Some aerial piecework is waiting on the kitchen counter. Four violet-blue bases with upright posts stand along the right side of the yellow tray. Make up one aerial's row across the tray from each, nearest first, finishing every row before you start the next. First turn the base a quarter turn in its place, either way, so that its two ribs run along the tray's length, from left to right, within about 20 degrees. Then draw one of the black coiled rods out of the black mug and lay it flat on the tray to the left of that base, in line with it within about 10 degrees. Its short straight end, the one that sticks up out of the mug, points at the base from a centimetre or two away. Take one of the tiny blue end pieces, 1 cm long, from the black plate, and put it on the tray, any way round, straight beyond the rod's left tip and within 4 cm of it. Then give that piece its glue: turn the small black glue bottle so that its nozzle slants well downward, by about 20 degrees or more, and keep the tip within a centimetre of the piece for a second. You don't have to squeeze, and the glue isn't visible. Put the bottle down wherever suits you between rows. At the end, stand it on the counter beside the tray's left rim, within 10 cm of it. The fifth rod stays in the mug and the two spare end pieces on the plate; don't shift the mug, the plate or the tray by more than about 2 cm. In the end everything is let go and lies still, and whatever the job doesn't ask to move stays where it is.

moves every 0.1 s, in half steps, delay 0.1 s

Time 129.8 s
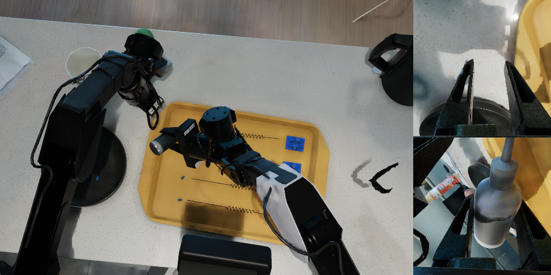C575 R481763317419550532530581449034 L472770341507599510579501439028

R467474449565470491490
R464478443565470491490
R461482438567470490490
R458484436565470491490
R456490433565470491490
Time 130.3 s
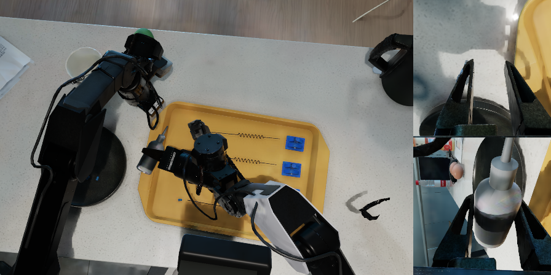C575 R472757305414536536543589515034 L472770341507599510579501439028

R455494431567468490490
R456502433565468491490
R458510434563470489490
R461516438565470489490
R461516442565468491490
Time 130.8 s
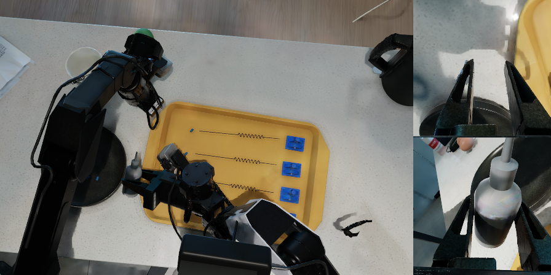C575 R462756291408523530538555574034 L472770341507599510579501439028

R467522451565470491490
R472528458563470491490
R481534471554474493490
R489540482544480494490
R494546491526490495490
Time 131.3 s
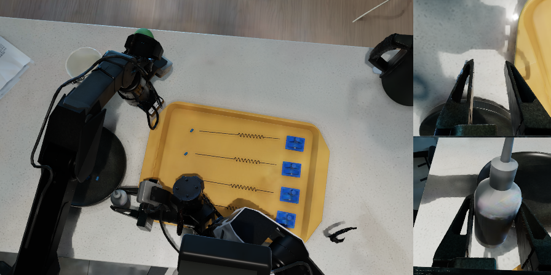C575 R456762282403518517518505598034 L472770341507599510579501439028

R497550496512496498490
R500542500
R503534504
R502518502
R503502504
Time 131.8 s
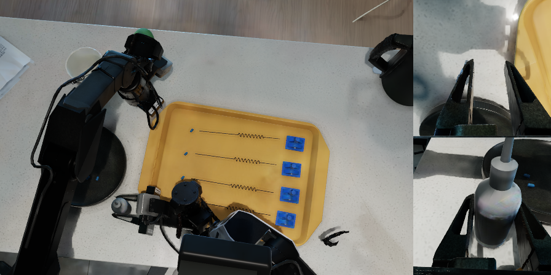C575 R456772280403518515516500599034 L472770341507599510579501439028

R503498504
R503500504
R503500504
R503500504
hold
hold
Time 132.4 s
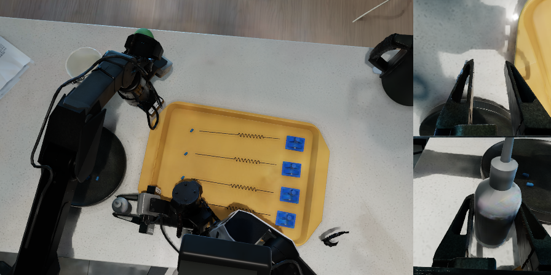C575 R456771281403518516516500599034 L472770341507599510579501439028

R500500502
R500504502
R500508500
R500510500
R500510498
R500510498
R500512498
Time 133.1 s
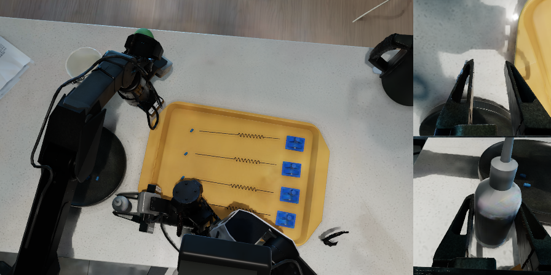C575 R456772281403517516516499599034 L472770341507599510579501439028

R500510500
R500512500
R502514498
R502514498
R502514498
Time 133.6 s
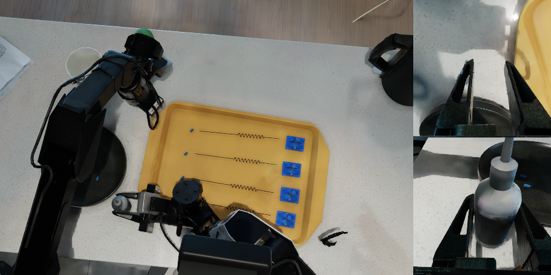C575 R455771282403516516516499599034 L472770341507599510579501439028

R502514498
R504514497
R504512497
R502512498
R502510498
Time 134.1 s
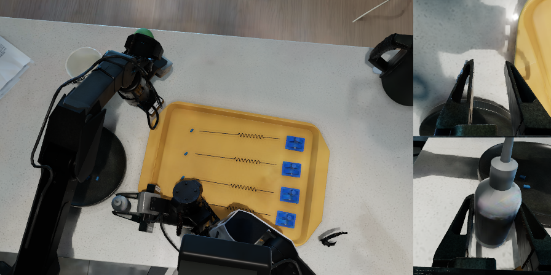C575 R455771282403516516516498599034 L472770341507599510579501439028

R502510498
R502508498
R502508498
R502508498
R502506498
R500500500500500500490
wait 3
R500500500500500500521
R500500500500500500521
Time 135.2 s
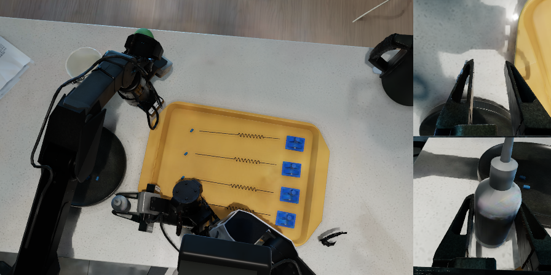C575 R455772282403516516516499599039 L472770341507599510579501439028

R500496500500500502514
R497482505
R497484505
R496488503
R496492501
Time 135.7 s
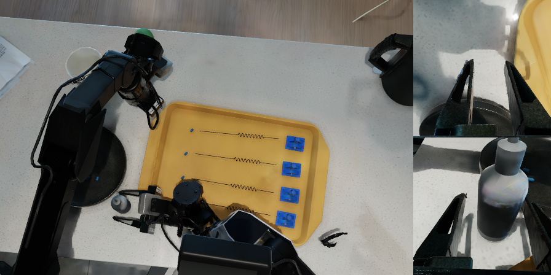C575 R456774281403517516516499599053 L472770341507599510579501439028

R506490499
R516486497
R530474495
R542468497
R546450498
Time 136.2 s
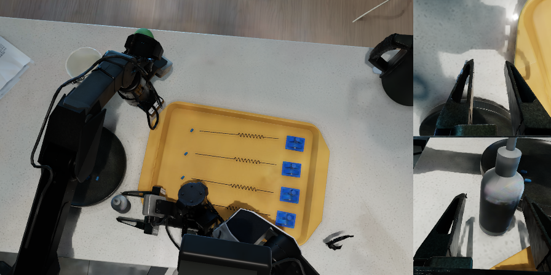C575 R460770280403517516516499599053 L472770341507599510579501439028

R548440498
R540430497
R534430498
R524444498
R518458499
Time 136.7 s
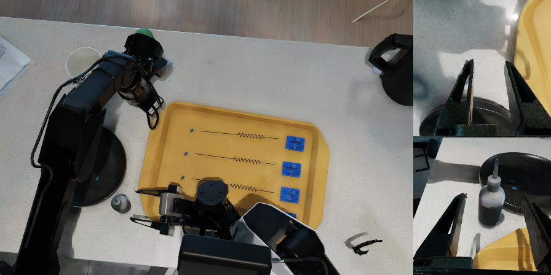C575 R469755279403516516516499599053 L472770341507599510579501439028

R510480500
R504494499
hold
hold
hold
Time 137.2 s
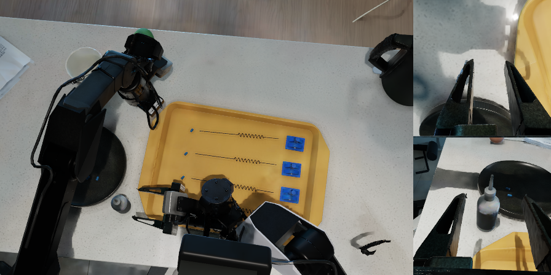C575 R470752279403516517517499599053 L472770341507599510579501439028

hold
hold
hold
hold
hold
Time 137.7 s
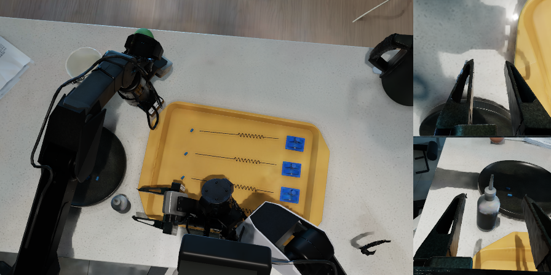C575 R470752279403516517517499599053 L472770341507599510579501439028

hold
hold
hold
hold
hold
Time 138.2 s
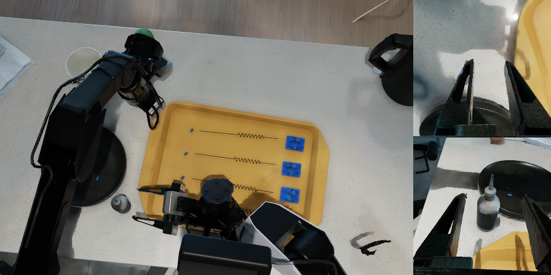C575 R470752279403516517517499599053 L472770341507599510579501439028

done
